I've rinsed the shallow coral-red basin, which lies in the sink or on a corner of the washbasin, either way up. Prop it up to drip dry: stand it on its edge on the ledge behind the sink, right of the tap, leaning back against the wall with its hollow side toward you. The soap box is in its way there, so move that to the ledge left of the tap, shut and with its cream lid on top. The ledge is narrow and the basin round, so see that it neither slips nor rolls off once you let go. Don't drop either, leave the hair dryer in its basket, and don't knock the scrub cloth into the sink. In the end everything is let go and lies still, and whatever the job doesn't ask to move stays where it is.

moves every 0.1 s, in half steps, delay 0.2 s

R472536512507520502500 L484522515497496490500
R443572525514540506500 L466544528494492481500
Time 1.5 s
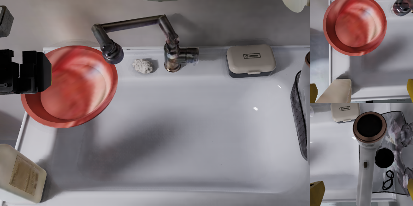C561 R571604316501589545600502493095 L433603322503589545600497498094

R419594538521558509500 L456566542492488471500
R425578557533572507500 L458572549493492467500
R442566581541584507500 L464568550496494464460
R450566593544590508500 L464562550500494463460
R459570603540590509500 L466562547500492463469
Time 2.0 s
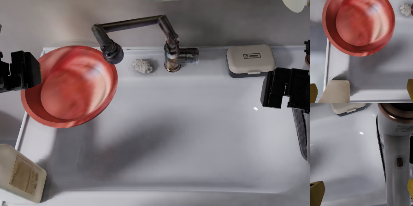C561 R555624318507590544597504476095 L424614327510591539599485509085

R464578608536590510500 L465564545499492461490
R475578615532588512500 L465568539497490459494
R479576616530586512500 L466570535497490459500
R486566625527582513500 L468572526498488457500
R485550635527578515500 L471574521498486457500
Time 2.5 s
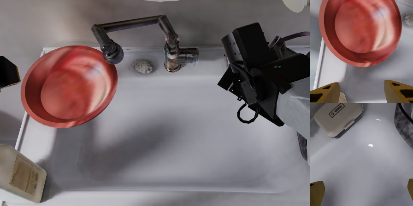C561 R545645334528585544576509435095 L413629335526589537592465520046

R485536635525574514500 L473576514500484456500
R488536626518572513500 L474576512500484456500
R496534603512570513500 L479576508500482456500
R505532582507568510500 L482572509502482456500
R513528554505562509500 L490568509502482458500
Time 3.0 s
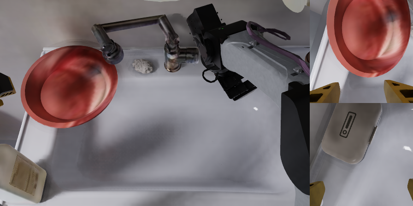C561 R537660364538584538536524410095 L403647338543582537577445534046

R517524537506556507500 L495562510501482458500
R519516507500540500500 L503550512502482462500
R519510493497526497500 L508542512502482464500
R518504484494514493500 L513522509502486472500
R517502487496508493500 L512508507502492479500
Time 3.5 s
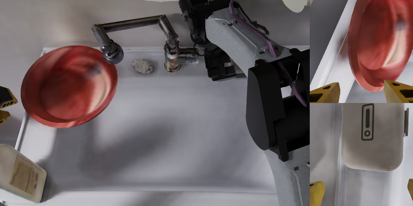C561 R536664375540586532507532405095 L400660339552574542562433541046

R516502491496506493500 L512498505502494485500
R515500494496504493500 L511496501500496485500
R513500494496504493500 L510498499498496486500
R510502497498502494500 L512498497498498486500
R506504498 L512498497499498488500
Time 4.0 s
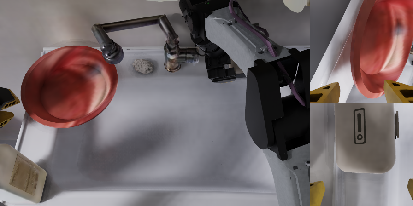C561 R538664373543586529504530405095 L400662340555571545557430542046

R504504499 L507498496498498492500
R501504498 L505496496
R501506498
R499504498
R499504498
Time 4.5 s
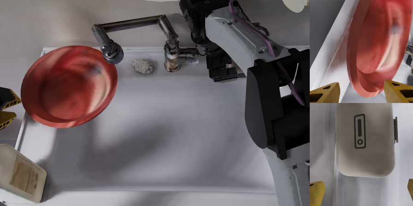C561 R539664373545585529503530405095 L401662340558568545553427543046

R499504498
R499504498
R499504498
R499504498
hold
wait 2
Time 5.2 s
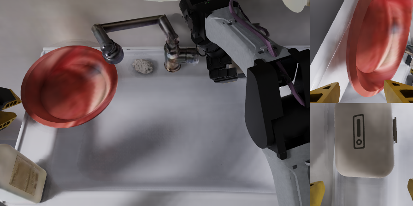C561 R539664373545585528503530405095 L401662340558568545552427544046

hold
R509522508 L508516506502500499500
R519542515500502500500 L518534512504500499500
R529558521 L524540518
R532562524 L524538524506502500500
R521540521 L516524529509502502500
R508524514 L516522529507502502494
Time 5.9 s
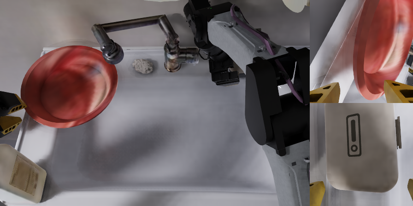C561 R542671374546585527501529404095 L404666339558568545551427545046

R500514508 L516526527504500501494
R498506494501490502500 L520526526504502499494
R499502484501484502500 L519526524
R499494484501484502500 L514520519
R494462502508486506500 L513520517
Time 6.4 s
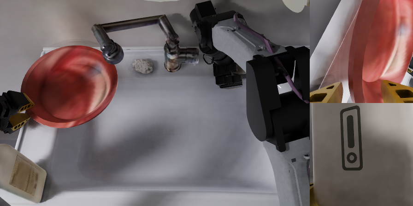C561 R545679374547585525502528404095 L407670342558568546552426543039

R491450513510490507500 L516520518
R490452515510492507500 L515518516
R490452517510494507500 L512516513
R491452521510494507500 L509512510
R494458523510494507500 L509512508
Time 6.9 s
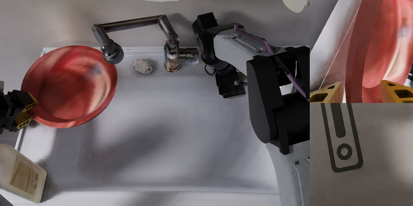C561 R546682371546585525507525403095 L408672344558567546552426543038

R496462524510496507500 L509512508
R495464524510496507500 L508512506
R491464521510496505500 L507512504
R489464520510494505500 L507514502
R489464520508494506500 L504514501
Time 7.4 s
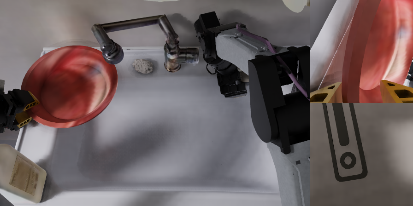C561 R547682371546585525507525403095 L408671345558566547551425542038

R488464518508494506500 L502514499
R488466518508496506500 L501514498
R490466517508496506500 L501514496
R492466517510498505500 L501514496
R494468514507498504500 L501514496
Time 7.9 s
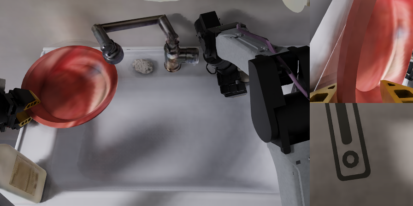C561 R547682372545585526508525404095 L409671346559565548551424541038

R497476511507500502500 L501514496
R500490506 L501514496
L501514496
R501506496 L501514496
R501506496 L501514496
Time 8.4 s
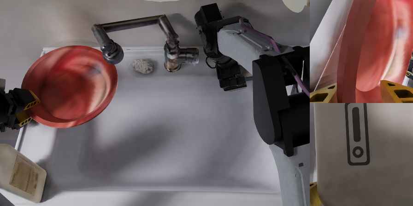C561 R546677374543585530508530405095 L409671346559565548551424541038

R503506495 L501514496
R503506497 L501514496
R501506496 L501514496
R501506498 L501514496
R501506498 L501514496
R501506498 L501514496
R501506498 L501514496
R501506498498500499460 L501514496494500502462
R501506498498500499460 L501514496494500502462
R501506498498500499460 L501502498498500501484
R501506498498500499460 L499494498499500502488
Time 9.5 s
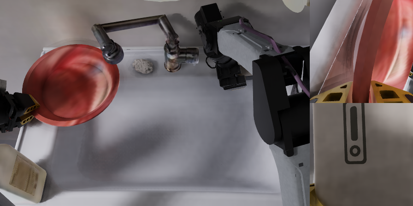C561 R546677374543585530508530405089 L409673345559566547551425542015

R501504498499500498460 L499494498499500502488
R501504498 L499494498499500502488
R501504498 L499494498
R501504498 L499494498
R501506498 L499496498
R501504498 L499496498
R503504497 L499496498
R501504498 L499496498
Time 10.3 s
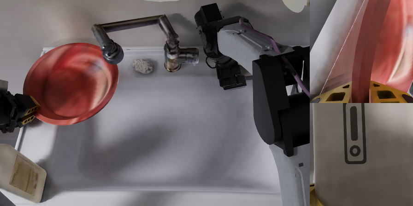C561 R546677374543585530508530405089 L409674345559567546552425542012

R501504498 L499496498
R501504498 L499496498
R501504498 L499496498
R499504498 L499496498
R498504499 L499496498
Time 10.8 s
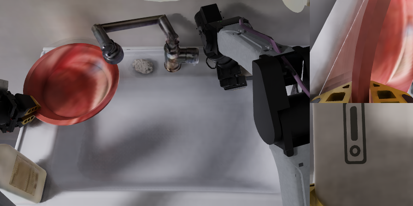C561 R546677374544585530508530405089 L409674345558567546553426542012

R498504499 L499496498
R498504499 L499496498
R498498494 L499482496
R498492492 L500470494
R498488492 L500462494
R498488492 L501464498
R500484492 L499462504508500498490
